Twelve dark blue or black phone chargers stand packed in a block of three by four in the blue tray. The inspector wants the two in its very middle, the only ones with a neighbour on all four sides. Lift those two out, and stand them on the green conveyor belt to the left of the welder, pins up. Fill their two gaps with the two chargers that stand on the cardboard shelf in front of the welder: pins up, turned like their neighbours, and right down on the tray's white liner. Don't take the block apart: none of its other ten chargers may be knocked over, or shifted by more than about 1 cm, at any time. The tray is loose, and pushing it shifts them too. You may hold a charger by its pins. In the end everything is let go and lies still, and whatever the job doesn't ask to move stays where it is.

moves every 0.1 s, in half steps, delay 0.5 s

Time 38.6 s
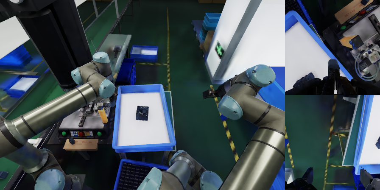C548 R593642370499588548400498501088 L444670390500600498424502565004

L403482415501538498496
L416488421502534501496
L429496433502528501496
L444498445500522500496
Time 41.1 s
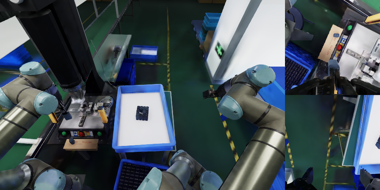C548 R593642370499588548400498501088 L379667363500600500456501590004

L297604463500448500496
L298606434500450500496
L305604409500450500496
L318602386500452500496
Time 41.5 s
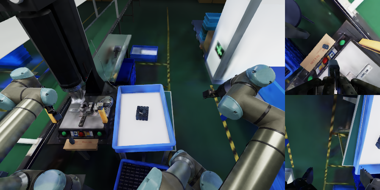C548 R593642370499588548400498501088 L350682370500600500432500573004

L337600370500452500496
L358594359500456500496
L381586358498460499496
L405576362498466499496
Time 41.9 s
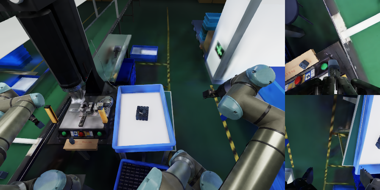C548 R593642370499588548400498501088 L313702360500600500412500547004

L427566374500470500496
L446554394500476500496
L464540420500482500496
L480524451500488500496
